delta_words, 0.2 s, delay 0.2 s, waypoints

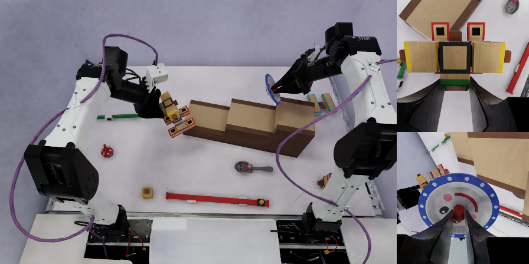R 235 572 496, -67 69 29, 56 72 -42, 15. L -134 618 444, 75 64 17, 35 -16 -92, 31. Camera 836, -2 86 51, 100 2 0

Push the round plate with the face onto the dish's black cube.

R left 35 up 14 away 11 tipnear 1 ccw 1 tipleft 6 close 15 L left 12 down 8 cw 2 tipleft 2 close 31
